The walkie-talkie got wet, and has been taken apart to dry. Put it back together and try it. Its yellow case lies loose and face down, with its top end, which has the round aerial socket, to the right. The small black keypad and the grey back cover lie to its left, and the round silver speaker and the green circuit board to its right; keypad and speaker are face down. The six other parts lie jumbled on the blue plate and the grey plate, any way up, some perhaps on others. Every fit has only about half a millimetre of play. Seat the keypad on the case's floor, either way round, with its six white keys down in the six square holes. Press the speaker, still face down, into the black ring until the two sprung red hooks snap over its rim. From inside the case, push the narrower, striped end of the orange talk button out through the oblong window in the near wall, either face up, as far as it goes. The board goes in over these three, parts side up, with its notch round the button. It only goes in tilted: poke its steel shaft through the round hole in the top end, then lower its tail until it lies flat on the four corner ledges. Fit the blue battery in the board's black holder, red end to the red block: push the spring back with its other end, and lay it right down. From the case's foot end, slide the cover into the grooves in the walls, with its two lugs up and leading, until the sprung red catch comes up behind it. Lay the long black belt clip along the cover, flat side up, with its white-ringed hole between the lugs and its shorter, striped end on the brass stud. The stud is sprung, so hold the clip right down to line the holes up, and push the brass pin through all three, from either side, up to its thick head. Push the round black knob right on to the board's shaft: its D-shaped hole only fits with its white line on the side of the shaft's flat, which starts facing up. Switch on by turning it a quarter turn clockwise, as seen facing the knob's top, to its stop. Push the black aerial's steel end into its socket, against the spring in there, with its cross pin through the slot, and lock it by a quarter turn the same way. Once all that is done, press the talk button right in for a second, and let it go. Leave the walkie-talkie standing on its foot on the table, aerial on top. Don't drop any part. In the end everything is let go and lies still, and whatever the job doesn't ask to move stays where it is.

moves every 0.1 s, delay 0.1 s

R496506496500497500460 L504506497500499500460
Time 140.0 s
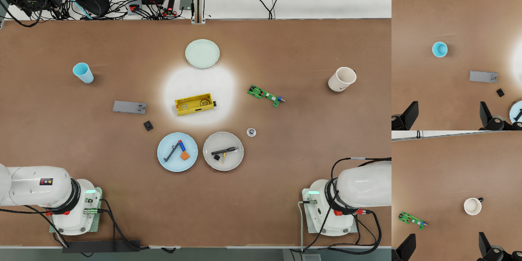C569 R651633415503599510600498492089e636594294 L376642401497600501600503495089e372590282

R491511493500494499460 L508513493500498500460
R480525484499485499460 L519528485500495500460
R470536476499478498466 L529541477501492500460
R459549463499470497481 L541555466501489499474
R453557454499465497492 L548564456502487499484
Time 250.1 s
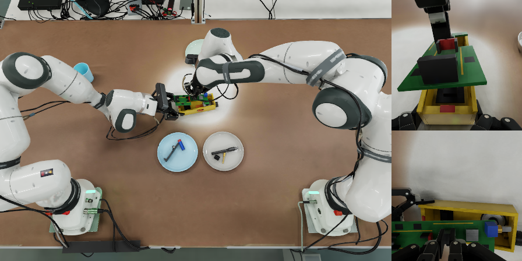C569 R493741381473595484594530519012e591625321 L481759376579559516519501402071e360649349

L498509504
R500501499 L498509504
R500502499 L498509504
R500503499500500501490 L498509504
R500505499 L498509504
R501506499 L498509504
R501508499499500502490 L498509504
R501507499 L498509504
R501507500 L498509504
R501506501 L498509504
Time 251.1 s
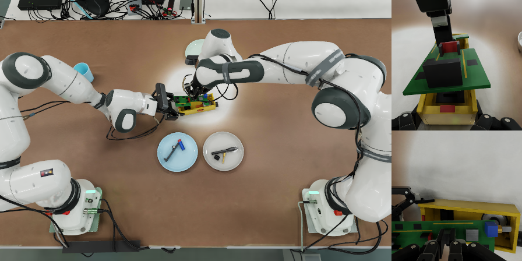C569 R493742380473595483593530520012e591625321 L481759376579559516519501402071e360649349

R501505502 L498509504
R501504502 L498509504
R501504502 L498509504
R501504502 L498509504
R501505502 L498509504
R501505502 L498509504
R501504500 L498509504
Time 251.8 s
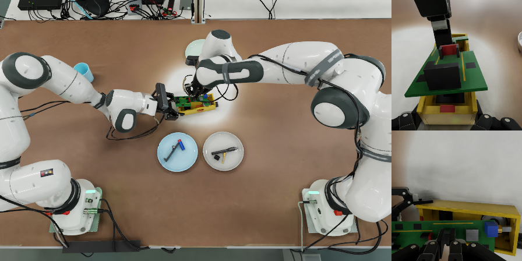C569 R493743381472595483593531519012e591626321 L481759376579559516519501402071e360649349

R500503499 L498509504
R499501499 L498509504
R499501500 L498509504
L498509504
L498509504
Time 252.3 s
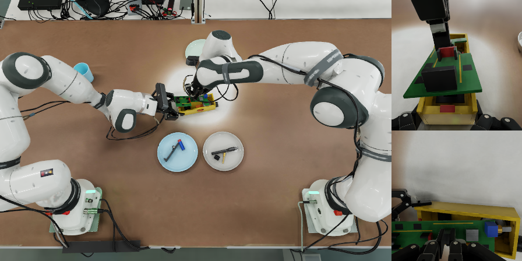C569 R493744381472594483593531519012e591626322 L481759376579559516519501402071e360649349

R500501500 L498509504
R499502500 L498509504
L498509504
R500502501 L498509504
L498509504
R500501502 L498509504
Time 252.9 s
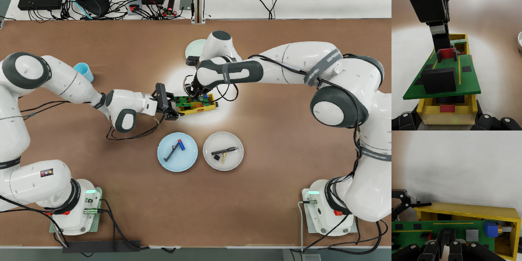C569 R493744381472594483593531519012e591626322 L481759376579559516519501402071e360649349

R499500502 L498509504
R499500503 L498509504
R498500503 L498509504
R498501503501500500490 L498509504
R498502502502500500490 L498509504
R498503502503501500490 L498509504
R499504502503501500490 L498509504
R500504502504501500490 L498509504
R500504502504501500490 L498509504
R500502502504501500490 L498509504
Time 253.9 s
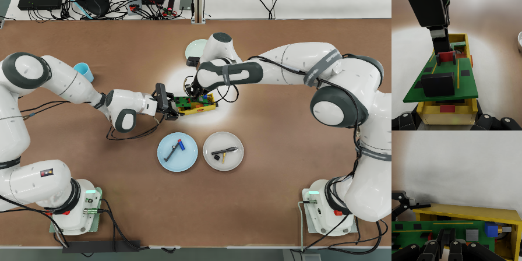C569 R493746381470594485593532519012e591626322 L481759376579559516519501402071e360649349

R501500502503501499490 L498509504
R501499502 L498509504
R501498502 L498509504
R501498502 L498509504
R501498502 L498509504
R502498502 L498509504
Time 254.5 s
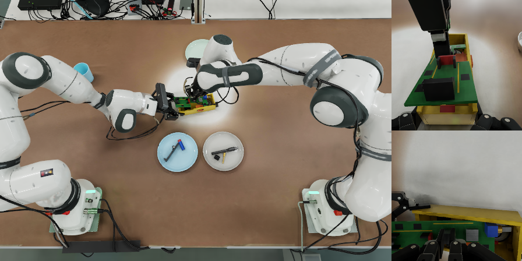C569 R493747381470594486593532519012e591626322 L481759376579559516519501402071e360649349

R502498502 L498509504
R503497503 L498509504
R503497503 L498509504
R503497502 L498509504
R503498502 L498509504
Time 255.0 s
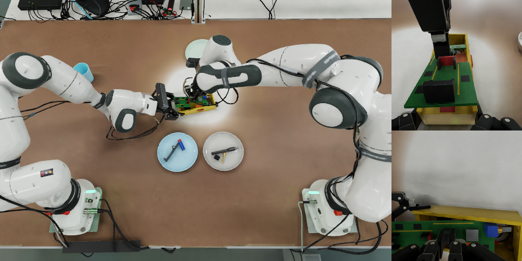C569 R492746382470595487593532519012e590626322 L481759376579559516519501402071e360649349

R503499501 L498509503
R502500501 L498509503
R502501500 L498509503
L498509503
L498509503
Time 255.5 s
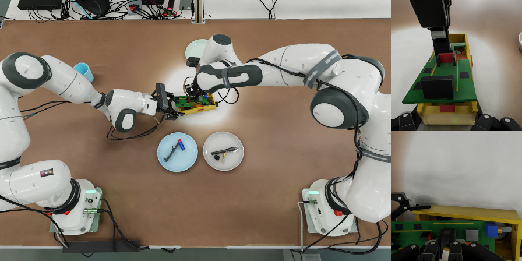C569 R493746382471595488593531519012e590626321 L481759376579559516519501402071e360649349

L498509503
R499501499 L498509503
R498502498 L498509503
R498503498500500499490 L498509503
R497504498501500499490 L498509503
R497505498502500498490 L498509503
R497506498502500497490 L498509503
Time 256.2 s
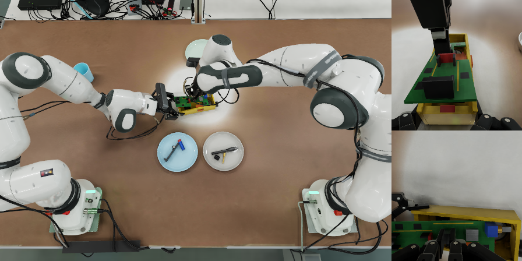C569 R493746382473596489594529519012e590626321 L481759376579559516519501402071e360649349

R497507498502500497490 L498509503
R497508498502500497490 L498509503
R496508498502501497490 L498509503
R496508499502501497490 L498509503
R496509499502500497490 L498509503
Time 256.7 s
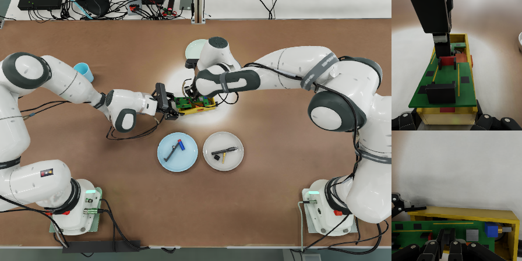C569 R493747382476597492595525520012e588626320 L481759376579559516519501402071e360649349

R496510499 L498509503
R496510498501500497490 L498509503
R496511499 L498509503
R496512498500500497490 L498509503
R495513498500500497490 L498509503
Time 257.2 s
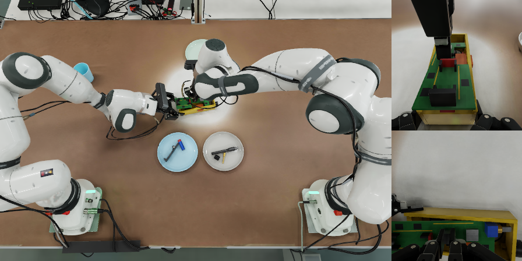C569 R494748382479598495596521520012e587626318 L481759376579559516519501402071e360649349

R495514498500500496490 L498509503
R494514498500500496490 L498509503
R495514499500500496490 L498509503
R497514500500501496490 L498509503
R497513500499501497490 L498509503
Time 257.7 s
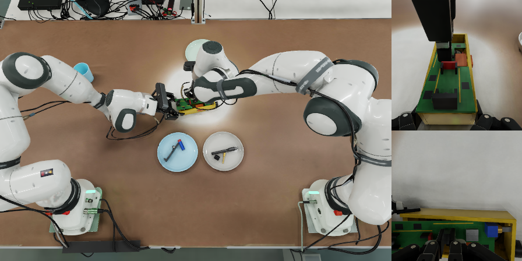C569 R494749382483598497596518521012e586626317 L481759376579559516519501402071e360649349

R497512500498500498490 L498509503
R497511500 L498509503
R497511500 L498509503
R497511500 L498509503
R497511500 L498509503
R497510499 L498509503
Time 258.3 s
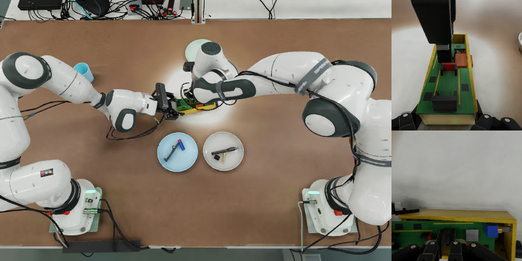C569 R494751382484599497596517520012e585627317 L481759376579559516519501402071e360649349

R497507499 L498509503
R497503499 L498509503
R496499499 L498509503
R496496499 L498509503
R497497499 L498509503
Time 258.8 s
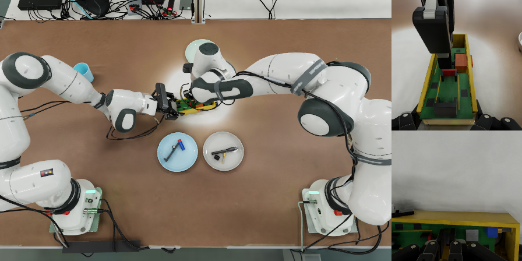C569 R494753382485599495597515520012e584629318 L481759376579559516519501402071e360649349

R497498499 L498509503
R498498499 L498509503
R499498499 L498509503
L498509503
L498509503
R500499500 L498509503
R501499500 L498509503
L498509503
R502499500 L498509503
R503499500 L498509503
R504500501500500500490 L498509503
R505500501 L498509503
R505500501 L498509503
R506500501 L498509503
R507500501 L498509503
R508500501 L498509503
R509500502 L498509503
R510500502 L498509503
R511501502 L498509503
R512501502 L498509503
R513501502 L498509503
R514501503 L498509503
R514501503 L498509503
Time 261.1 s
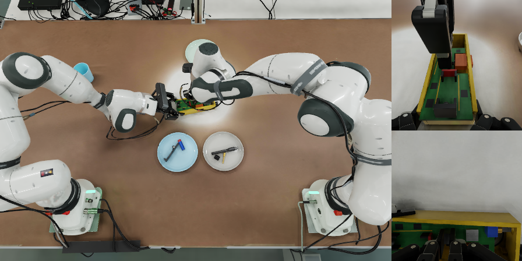C569 R494753382485599495597515520012e584629318 L481759376579559516519501402071e360649349

R515500503 L498509503
R516500503500500499490 L498509503
R518500503 L498509503
R520500504 L498509503
R522500504 L498509503
R523500504 L498509503
R525500505 L498509503
R526500505 L498509503
R527501505 L498509503
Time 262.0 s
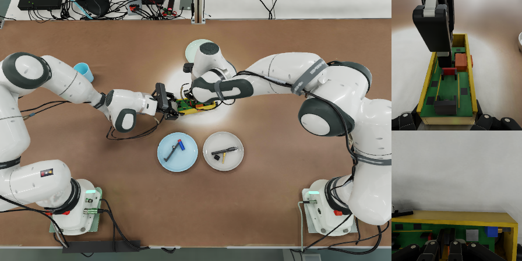C569 R496753382486599495597515520012e584629318 L481759376579559516519501402071e360649349

R526501505 L498509503
R523500504 L498509503
R522500503 L498509502
R520500503 L498509502
R520500503 L498509502
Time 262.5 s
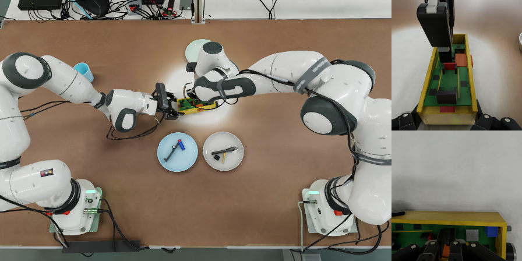C569 R498753383486599495597515519012e585628319 L481759377579559516519501402071e360649349

R520500503 L498509502
R519500503 L498509502
R517500502 L498509502
R516500501 L497509501
R516500501 L497509501
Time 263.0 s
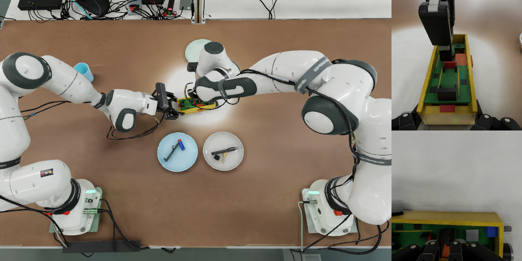C569 R499753383485599496597515520012e586627319 L481759377579559516519501402071e360649349

R516500501 L497509501
R516501501500499498490 L497509501
R515503501500499497490 L497509501
R515505501500499495490 L497509501
R515507501501499494490 L497509501
R515509501501499493490 L497509501
R514511501501499492490 L497509501
R514512501501500491490 L497509501
R514514501501500490490 L497509501
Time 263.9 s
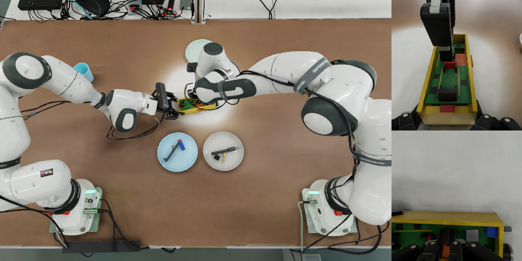C569 R499754383487599497597513521012e585628318 L481759377579559516519501402071e360649349

R514515501500500489490 L497509501
R513516500500500489490 L497509501
R513517500500500489490 L497509501
R513518501500500489490 L497509501
R513519500500500489490 L497509501
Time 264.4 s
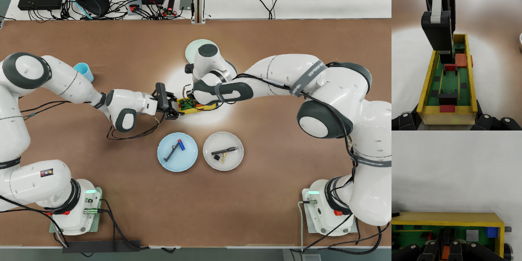C569 R499755383493600499598507521012e582629317 L481759377579559516519501402071e360649349

R513520500500500490490 L497509501
R513519500500501491490 L497509501
R513518500500501492490 L497509501
R513517500500501493490 L497509501
R514517500500500493490 L497509501
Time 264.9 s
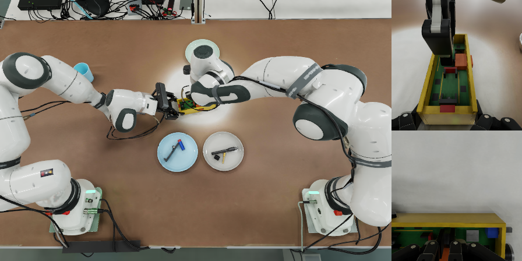C569 R499756383496600499598504521012e581631317 L481759377579559516519501402071e360649349

R514516500499500493490 L497509501
R514516500499500494490 L497509501
R514516500499501494490 L497509501
R514516500499501494490 L497509501
R508509500500500496520 L498504501499500501518
R502502500500500499520 L500500500500500500518
R501500500500500499520 L500499500500500500518
R499499499500500500513 L500498500500500500513
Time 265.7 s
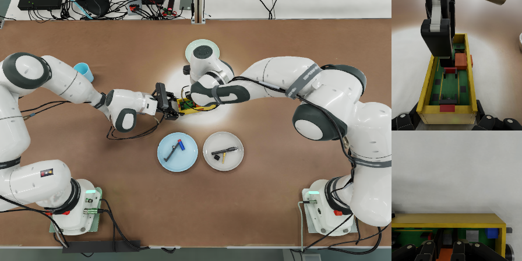C569 R499756384496600499598504521030e581631317 L481759377579559516519501402088e360649349

R498499499 L500494500
R499501498 L498491500
R499497498 L496489499e488496497
R499492498 L495487499e485494496
R499483498500499500500 L494485498
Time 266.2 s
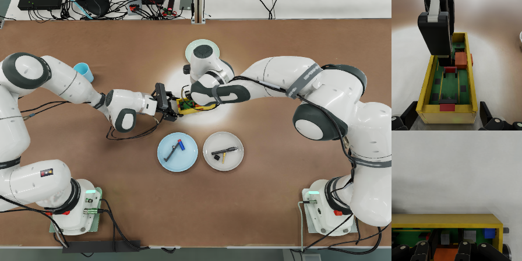C569 R499755384496600500598504521032e582630316 L480759377579559516519501402089e359649349

R500473497500498501500 L494485497
R505466497499492504500 L494486497
R511462495499486507500 L494487497
R521468493498476513500 L494486497
R526474492499469518500 L494485497
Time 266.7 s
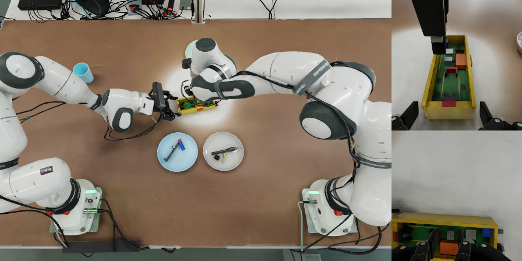C569 R499743387487599501592512536032e589624317 L478756376580558516519501402089e354649348

R531484490500464523500 L492483497
R533490489503462525500 L490482497e486482491
R533495489506462526500 L485477494498499502500e485472487
R531497488509462527500 L481472491497498503500
R527498488511465526500 L481471482490492507500
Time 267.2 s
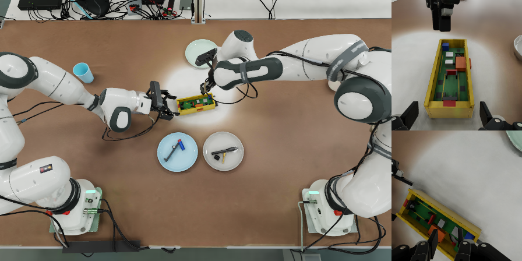C569 R508740388460591494561532572032e605617322 L476752376581557516520499402089e351646346

R519498489509474520500 L484477484491493508500
R518498490511474521500 L486476476486490510500e520432474
R515501492514473525500 L492478469478482514500e541418466
R515504493517470529500 L496480461471475517500
R516514496519471532500 L501481453468470521500
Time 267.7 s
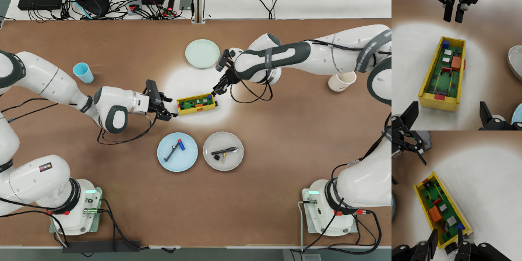C569 R518739387439579489519528594032e626619330 L474748368574566514536478410089e356632339

R516521499520473533500 L504481451469467523500
R508527500517478531500 L503481455472463525500
R499530499515482528500 L503479459475460525500
R489523497510488521500 L500479467481462523500
R483511498506493514500 L501474481490468518500
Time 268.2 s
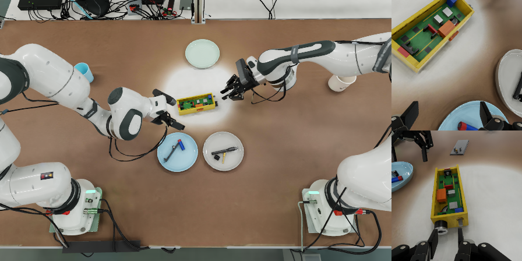C569 R528751386421559483484507598032e648635341 L477748345547588503576461449089e380608320

R481503500504496510500 L504473490494471514500
R483495501504498506500 L507472494495474510500
R487493500503498504500 L510474489493472509500
R490493499502499503500 L512475488494474508500
R492494499 L514476482493471510500
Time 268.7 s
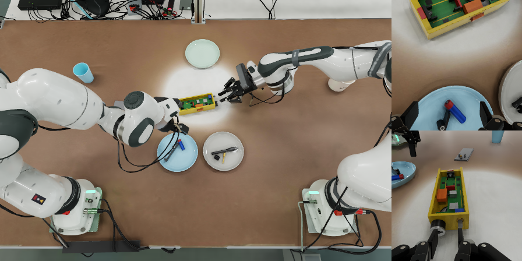C569 R525752387418555483481503598032e653645345 L476746338528596505594473480089e396598296

R493496499 L513477484494475508500
R494496498 L515476479494471510500
R494497498 L514477485497477507500
R496498499 L516477478496471510500
R498500499 L516479477497470511500
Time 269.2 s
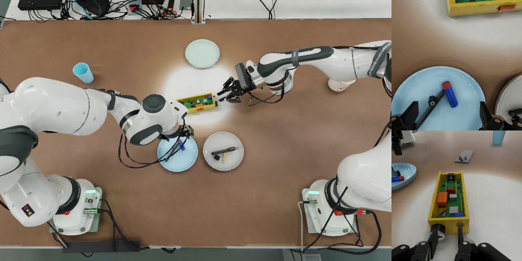C569 R523751386418554483480501598032e653645345 L478745329512599502598488513089e399597290

L517481476497469511500
L517483483499477508500
L515488491500484504500
L513490499501490502500
L511492504502494500500
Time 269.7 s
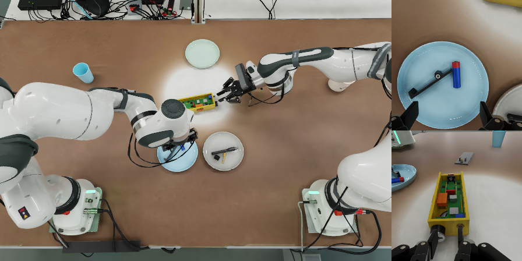C569 R523751386417553483481501598032e654647345 L479743321499600498592501539089e401597287

L512492505502496499500
L513492504502497499500
L514491503502497499500
L514491503503497499500
L512492502502498499500
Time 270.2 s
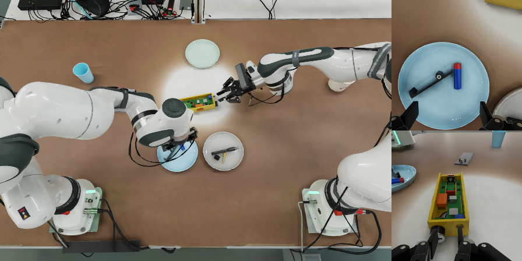C569 R523751386417552483481501598032e654647345 L480742322499600499591501541089e401597288

L508495501
L503498500
hold
hold
hold
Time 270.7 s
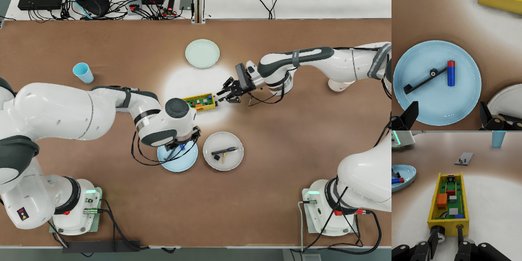C569 R523751386417552483481501598032e654647345 L482741322500600500591500542089e401597287

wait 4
R500500500500499499540
R501500500500499499540
R501500500500499499540
R501500501500500499540
R502500501500500499531
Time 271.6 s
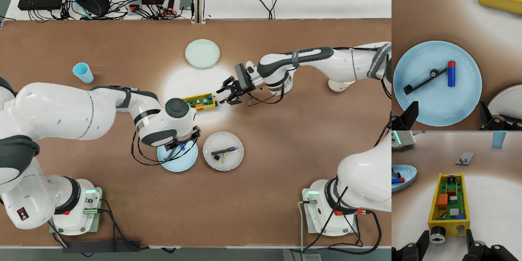C569 R522751386417553483480501598069e653647345 L482741322500600500591500542089e401597287

R502500501500500499519
R501500501500500499507
hold
hold
hold
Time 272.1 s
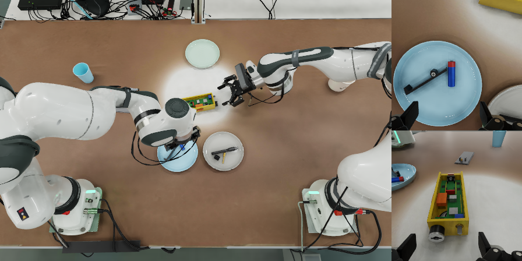C569 R523751386417553483480500598088e653646345 L482741322500600500591500542089e401597287

hold
hold
hold
hold
hold
hold
